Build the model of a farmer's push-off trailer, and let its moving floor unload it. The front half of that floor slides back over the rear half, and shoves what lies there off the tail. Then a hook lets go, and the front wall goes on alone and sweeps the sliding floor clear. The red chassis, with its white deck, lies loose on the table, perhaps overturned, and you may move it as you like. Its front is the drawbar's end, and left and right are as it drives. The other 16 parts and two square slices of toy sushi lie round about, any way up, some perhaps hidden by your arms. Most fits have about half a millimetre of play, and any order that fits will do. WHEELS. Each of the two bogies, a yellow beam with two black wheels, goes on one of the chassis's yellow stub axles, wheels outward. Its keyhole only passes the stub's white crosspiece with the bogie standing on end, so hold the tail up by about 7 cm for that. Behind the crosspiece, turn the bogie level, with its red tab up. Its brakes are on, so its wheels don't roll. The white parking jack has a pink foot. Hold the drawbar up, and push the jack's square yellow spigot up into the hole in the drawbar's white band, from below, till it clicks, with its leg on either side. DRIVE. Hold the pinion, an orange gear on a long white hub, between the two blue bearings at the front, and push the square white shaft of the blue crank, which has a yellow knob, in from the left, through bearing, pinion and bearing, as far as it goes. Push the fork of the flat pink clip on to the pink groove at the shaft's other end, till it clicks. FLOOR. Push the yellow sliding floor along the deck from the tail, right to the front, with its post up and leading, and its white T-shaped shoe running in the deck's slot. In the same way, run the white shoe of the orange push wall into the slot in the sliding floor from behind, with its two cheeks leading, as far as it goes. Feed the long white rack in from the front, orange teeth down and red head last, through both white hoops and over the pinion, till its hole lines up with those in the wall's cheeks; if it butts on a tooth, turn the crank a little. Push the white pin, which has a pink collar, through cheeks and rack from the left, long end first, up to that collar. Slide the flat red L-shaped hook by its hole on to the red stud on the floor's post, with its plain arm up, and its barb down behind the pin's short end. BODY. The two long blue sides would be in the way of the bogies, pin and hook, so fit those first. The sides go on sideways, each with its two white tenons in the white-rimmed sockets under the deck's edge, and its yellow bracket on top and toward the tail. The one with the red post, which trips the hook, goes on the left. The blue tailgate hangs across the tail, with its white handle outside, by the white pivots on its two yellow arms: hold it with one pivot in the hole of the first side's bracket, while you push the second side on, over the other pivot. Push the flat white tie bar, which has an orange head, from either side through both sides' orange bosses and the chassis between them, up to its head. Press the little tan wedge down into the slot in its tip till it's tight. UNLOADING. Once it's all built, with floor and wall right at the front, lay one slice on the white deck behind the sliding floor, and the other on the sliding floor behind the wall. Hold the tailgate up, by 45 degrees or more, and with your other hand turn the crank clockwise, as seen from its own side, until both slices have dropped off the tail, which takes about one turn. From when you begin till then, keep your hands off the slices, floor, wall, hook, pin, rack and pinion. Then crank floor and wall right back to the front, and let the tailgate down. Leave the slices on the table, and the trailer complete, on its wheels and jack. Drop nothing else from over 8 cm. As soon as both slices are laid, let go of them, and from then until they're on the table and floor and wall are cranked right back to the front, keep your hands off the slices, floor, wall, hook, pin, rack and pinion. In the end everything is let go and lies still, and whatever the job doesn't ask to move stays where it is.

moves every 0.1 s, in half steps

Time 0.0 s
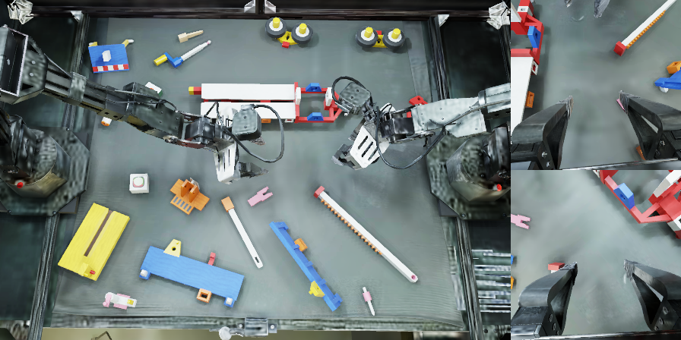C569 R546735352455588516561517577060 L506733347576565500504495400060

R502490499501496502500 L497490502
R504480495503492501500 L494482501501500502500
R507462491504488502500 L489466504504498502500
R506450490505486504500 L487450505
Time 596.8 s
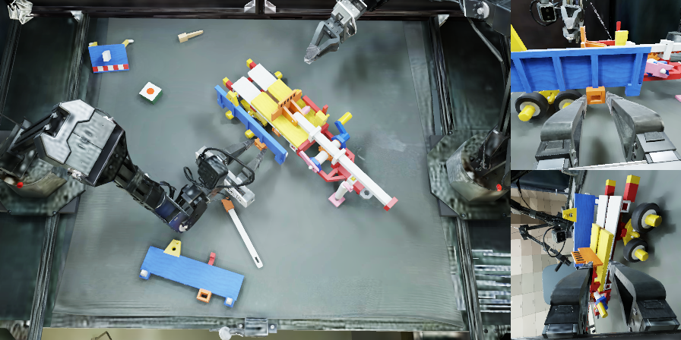C569 R527717395426535442518592534019 L503733354572497569569500428024

L511498510
L513496513
L507498512
L504498507
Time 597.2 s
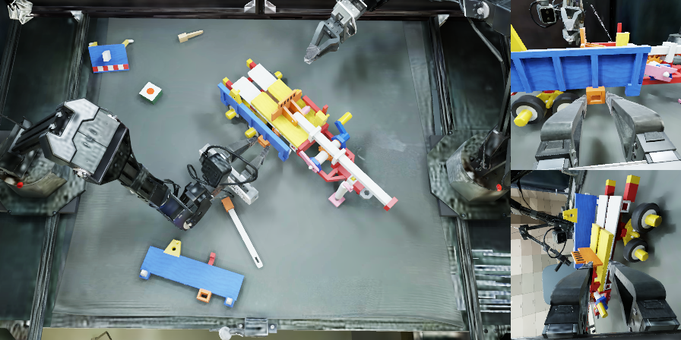C569 R527717395426535442518592534019 L505733356572495569569500428024

hold
hold
hold
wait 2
L503500501
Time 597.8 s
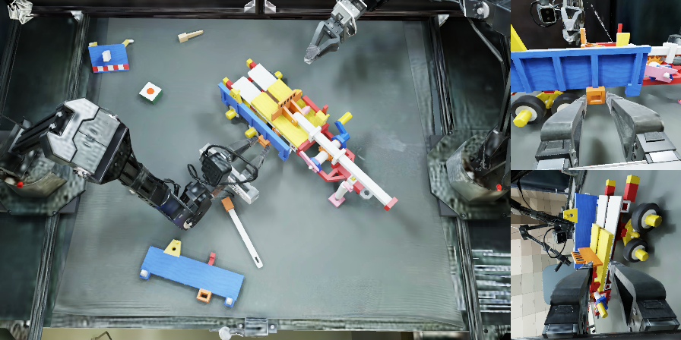C569 R527717395426535442518592534019 L505733356572495569569499428024

L504500502498502501490
L503500505
L506498506
L505496504
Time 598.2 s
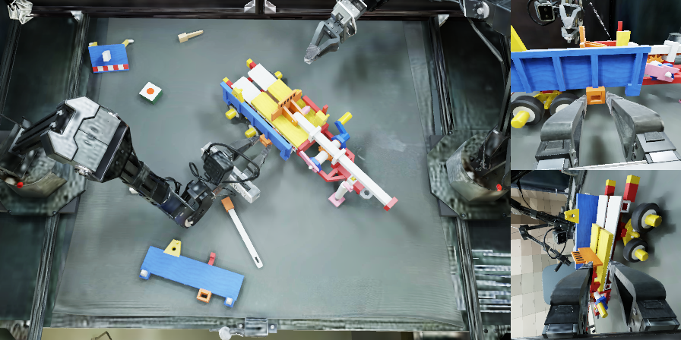C569 R527717395426535442518592534019 L506734357573496569569499427024

L505496504
L508496505
L507496508
L511496510
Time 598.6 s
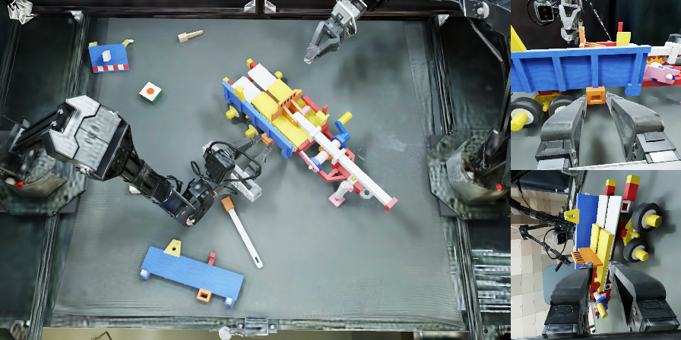C569 R527717395426535442518592534019 L507733358573496569569499427024

L512498512
L509500511
L508500509
L507502508
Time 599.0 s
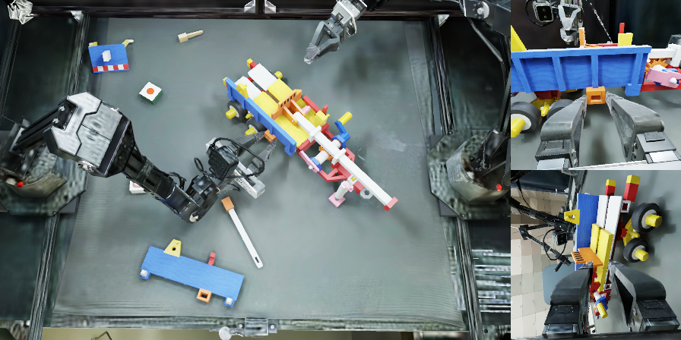C569 R527717395426535442518592534019 L508733359573496569569498427024

L506500506
L506500506
L506500506
L507502508
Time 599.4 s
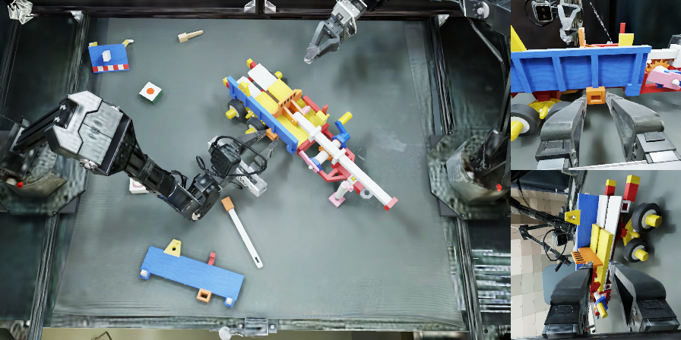C569 R527717395426535442518592534019 L509733360573496569569498427024

L505502504
hold
hold
hold
L502498503
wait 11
L499500503500500500514
L500500500500500500510
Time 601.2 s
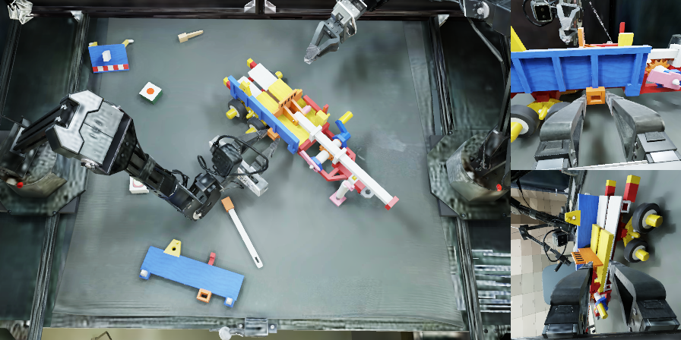C569 R527717395426535442518592534019 L510733361573496569569499427029

L498500501500500500508
L499500494
L499500494
L499502494
L499500494
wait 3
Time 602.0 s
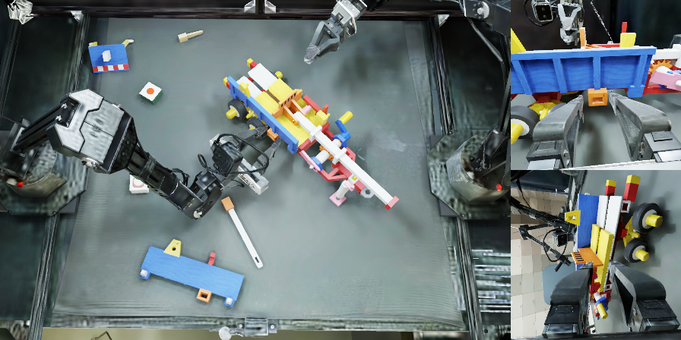C569 R527717395426535442518592534019 L510733361573496569569499427033

hold
hold
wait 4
L493500492
L485500486
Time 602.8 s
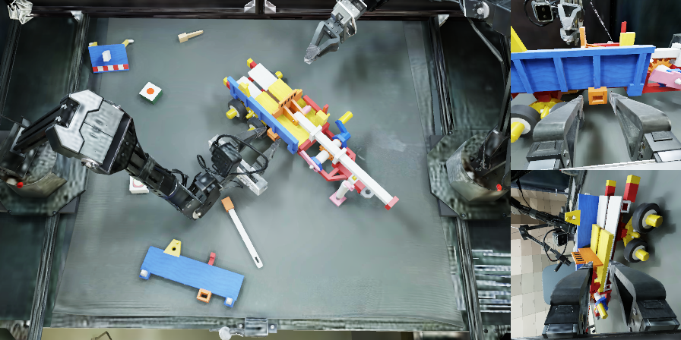C569 R527717395426535442518592534019 L509734360573496569569499427033

L476500475
L470500469
L489492458491506496526
L511484449482514497526
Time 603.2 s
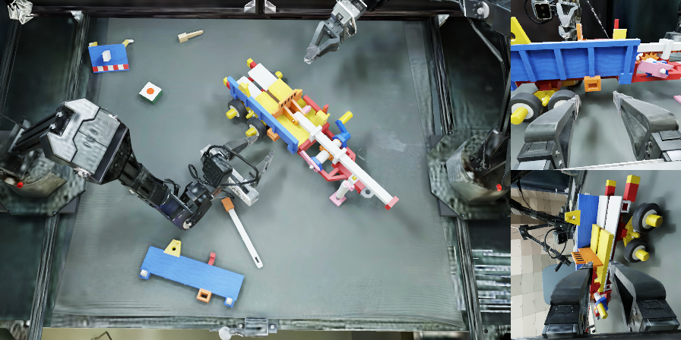C569 R527717395426535442518592534019 L506734354574498567567497425051

L533478443473522498516
L547476439470526501500
L537480457479520501500
L538478450479522501500
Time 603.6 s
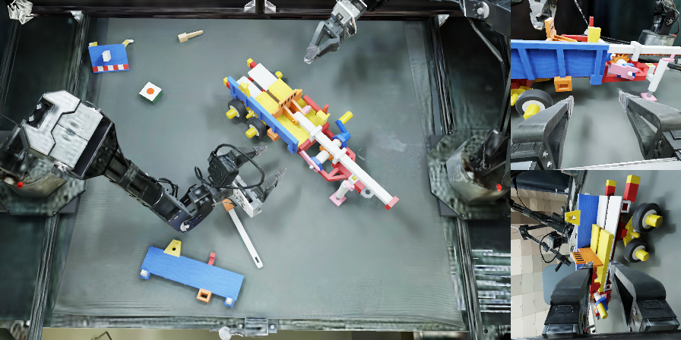C569 R527717395426535442518592534019 L511733346582507557558488419059

L545474438477526500500
L540474446478522499500
L539470440479522501500
L540468430479526503500
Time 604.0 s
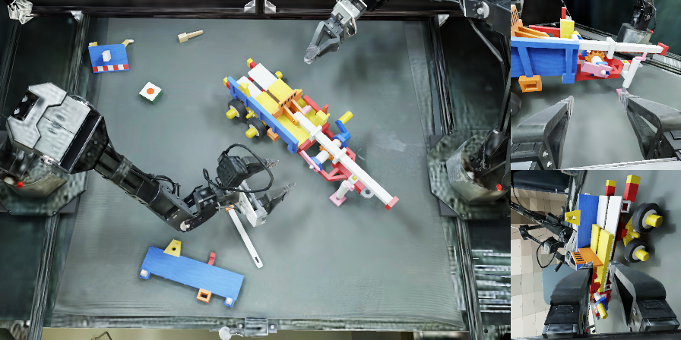C569 R527717395426535442518592534019 L517731336589517543546479414059

L536468439481522500500
L530466433482526501500
L529464427481528504500
L527462435483524503500
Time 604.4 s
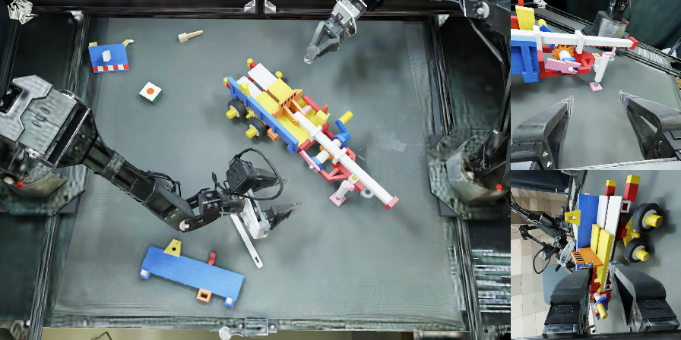C569 R527717395426535442518592534019 L521729325593525527534471410059

L522464431484526505500
L518462421484530508500
L517460434486524504500
L509460429487526505500
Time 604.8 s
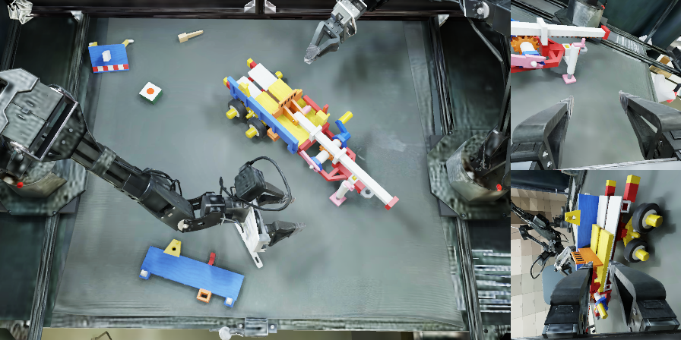C569 R527717395426535442518592534019 L522726314594532511522465409059

L505462422487530510500
L505462434490526506500
L498464431491526508500
L492464423491530512500
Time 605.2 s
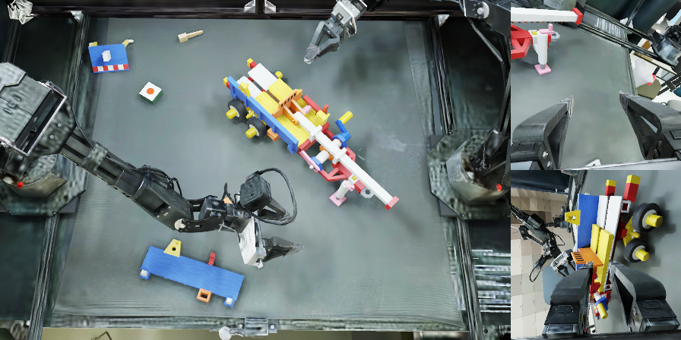C569 R527717395426535442518592534019 L520725303591540494511461408059

L495464438493524509500
L488466437494526510500
L480468431495532515500
L486466445496524509500
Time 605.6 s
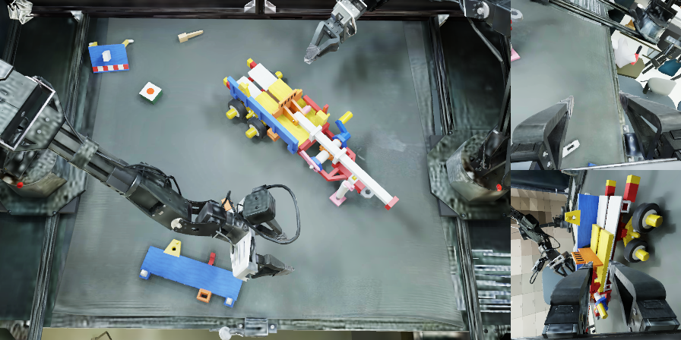C569 R527717395426535442518592534019 L516723292584549478500459409059

L478468448498526513500
L466472443501528518500
L452478440498536520500
L471474459496522512500
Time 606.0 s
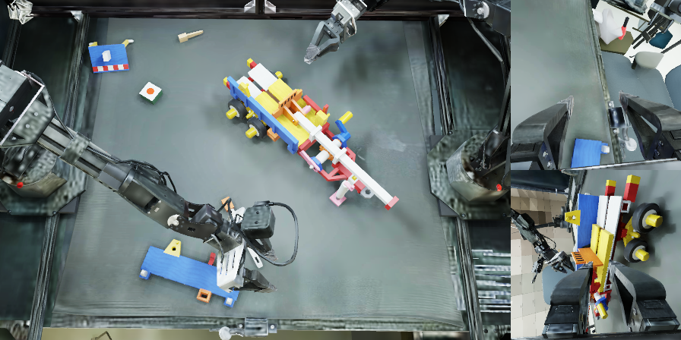C569 R527717395426535442518592534019 L508724284572559465489459409059

L493474476499508505500
L483478475504512511500
L461484470512520521500
L441488468520530525500
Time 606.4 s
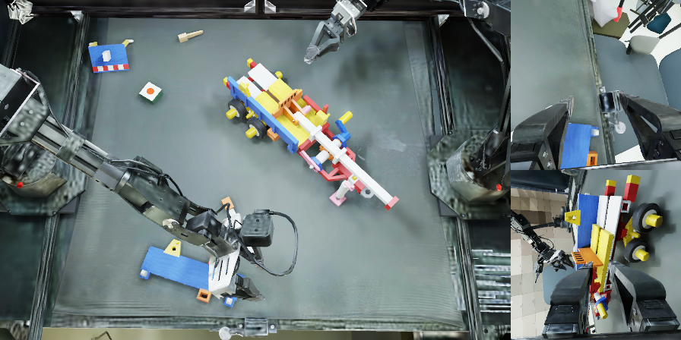C569 R527717395426535442518592534019 L502725280562568461488459410059

L432492480524532525500
L435494488520528525500
L436494498519522528500
L434494502519522528500
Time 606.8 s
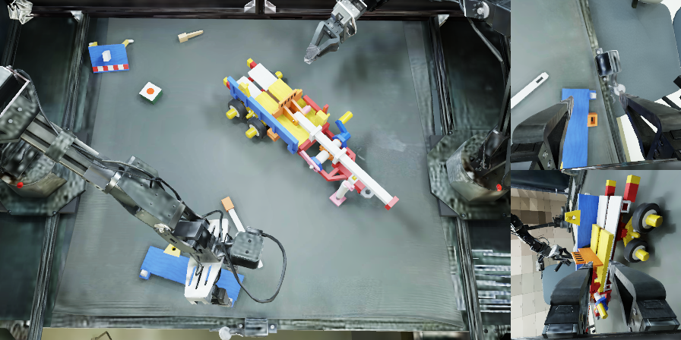C569 R527717395426535442518592534019 L488728279540584463480468407059

L433496512522520529500
L434496518522518529500
L435494525524514528500
L440492531525512527500
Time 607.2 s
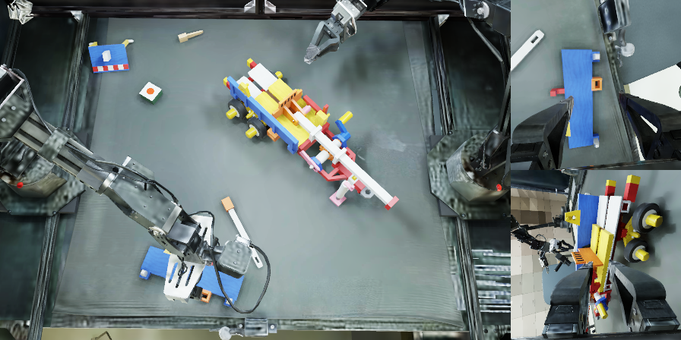C569 R527717395426535442518592534019 L474730283518595473475478406059

L442490535525510527500
L449492535524510525500
L467488527517506518500
L480498517513504511500
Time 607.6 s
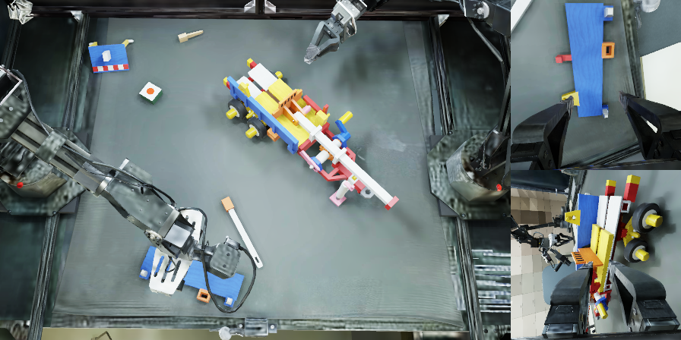C569 R527717395426535442518592534019 L465731290502599486472488405059

L486506511510502508500
L487512510510502508500
L488514507508502509500
L491518505506500506500
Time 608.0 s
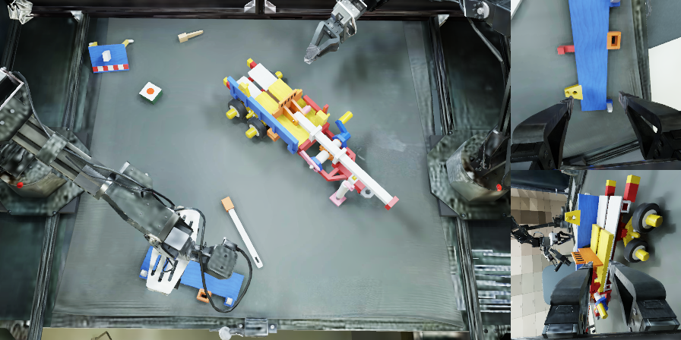C569 R527717395426535442518592534019 L462733291499600491471491405059

L498518501
L500522500
L500522500
L499522498
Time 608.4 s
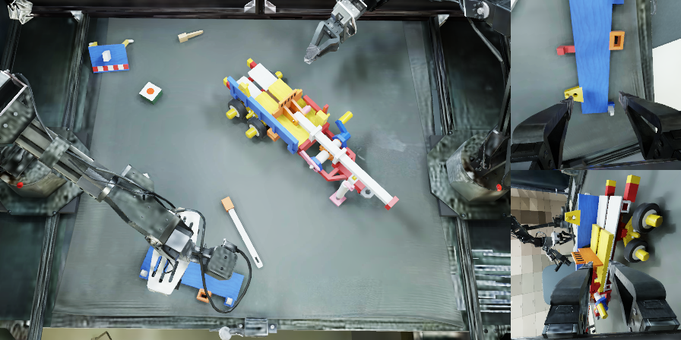C569 R527717395426535442518592534019 L462735292499600492472492405059

L499518498
L500512500
L500508500
L500506500
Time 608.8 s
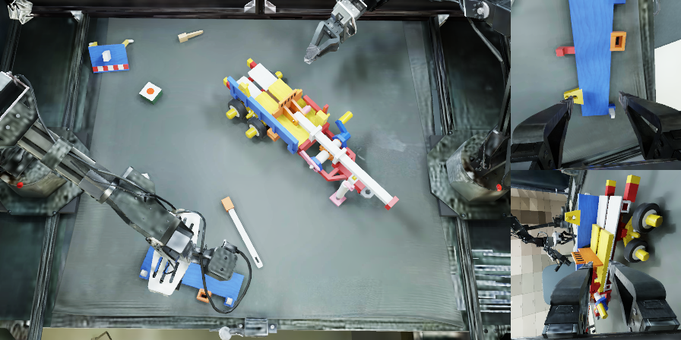C569 R527717395426535442518592534019 L462736292499600492472492404059

L500506500
L499506498
L500506500
hold
hold
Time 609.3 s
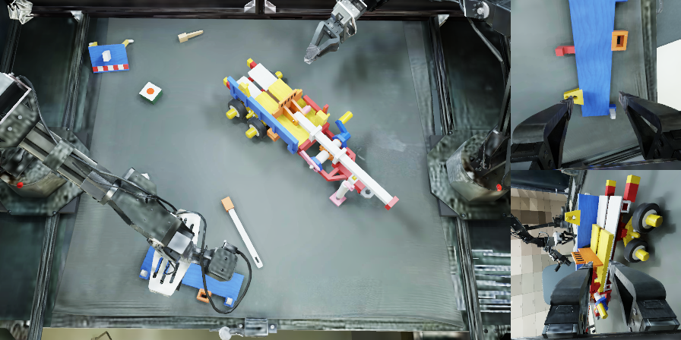C569 R527717395426535442518592534019 L462737292498600492472492404059

hold
L503498498
hold
hold
hold
L503498498
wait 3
L500506500
L500512500
L500510500499502498500
L498514501
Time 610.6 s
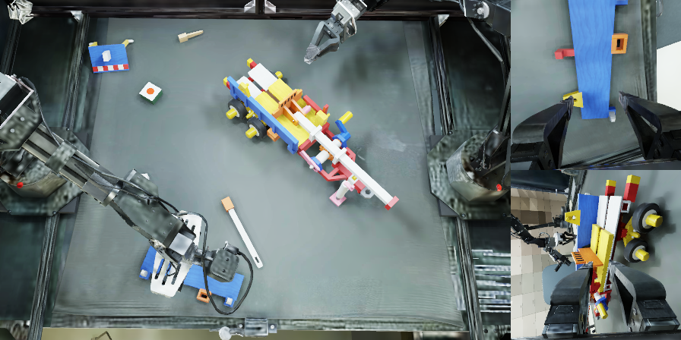C569 R527717395426535442518592534019 L463738291498600492472492404059

L497518502499502498500
L493518504
L493520504
L490522503
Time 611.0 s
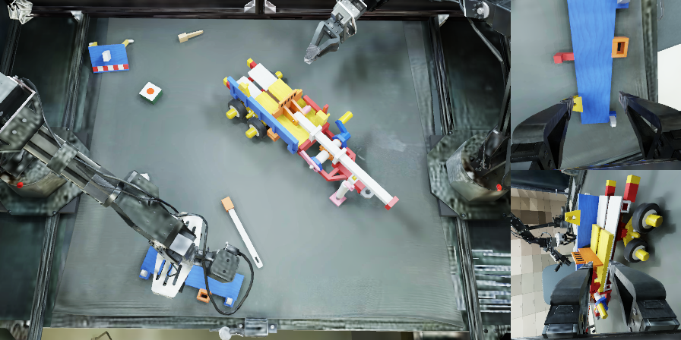C569 R527717395426535442518592534019 L463740291500600491472491404059

L490522503
L490520503
L490522503
L490520503
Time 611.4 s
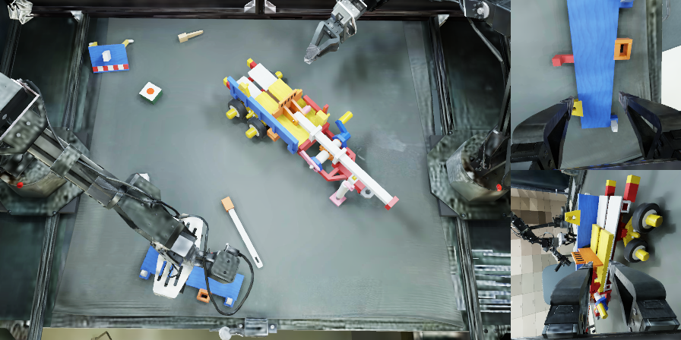C569 R527717395426535442518592534019 L463743291500600491472491404059

L490522503
L489522502
L489522502
L489520502
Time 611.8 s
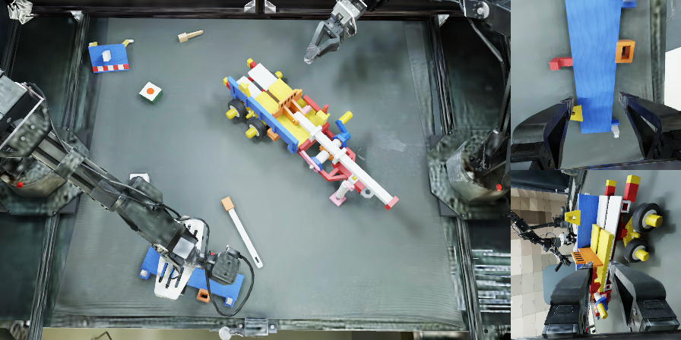C569 R527717395426535442518592534019 L463745290500600491472491404059

L489522504
L490522506
L490516506
L489510504
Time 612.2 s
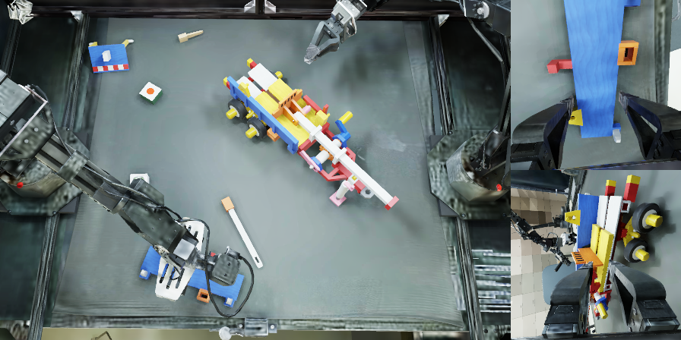C569 R527717395426535442518592534019 L463747290500600491472491404059

L490506506
L489508504
L489506504
L494504501
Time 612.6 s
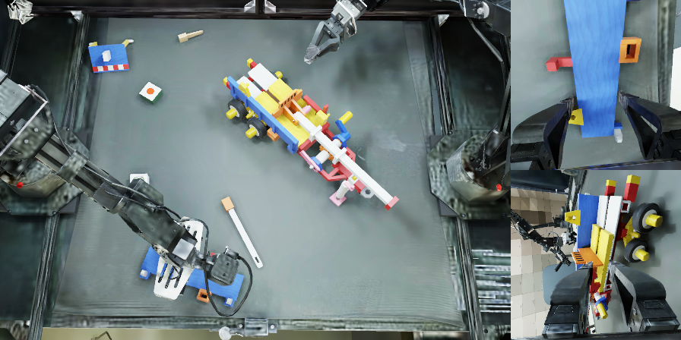C569 R527717395426535442518592534019 L463748291499600491472491405059

hold
hold
hold
hold
L500500500500498500460
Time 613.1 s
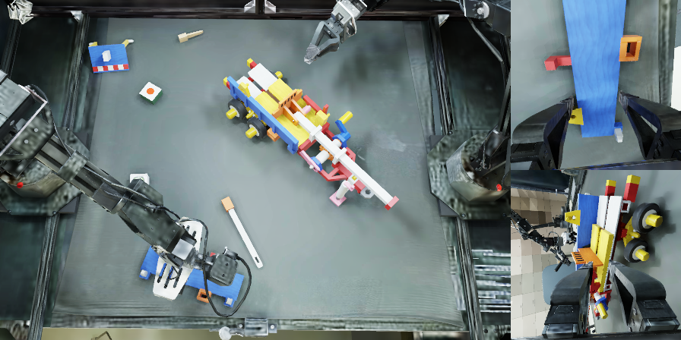C569 R527717395426535442518592534019 L462748291499600491471491405055

L500500500500500500460
L501498502500500500460
L500500500500500500460
L500500500500500500460
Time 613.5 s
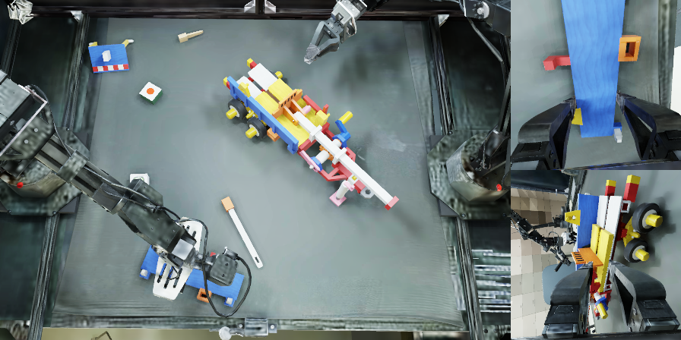C569 R527717395426535442518592534019 L462748291499600491471491405052

hold
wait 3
R500492493512496509521 L500488500
R498482485524494516521 L500480500
R497472476531492525512 L500462500
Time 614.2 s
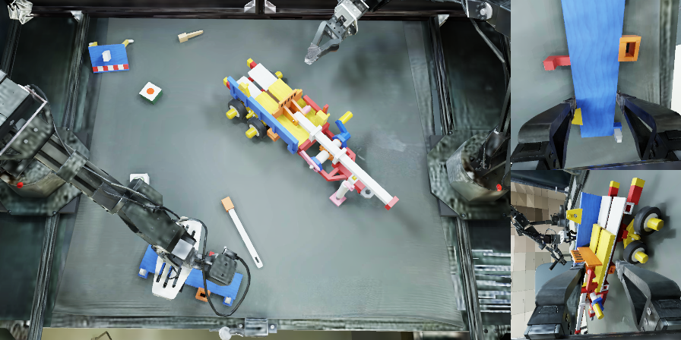C569 R527716394425536444512590542039 L461748291497600492471492405052

R495466473535490528500 L505446497
R493468469535490528500 L522434501496498489490
R494468466534490526500 L535430507494496482490
R494470466534490526500 L552428520491496473490
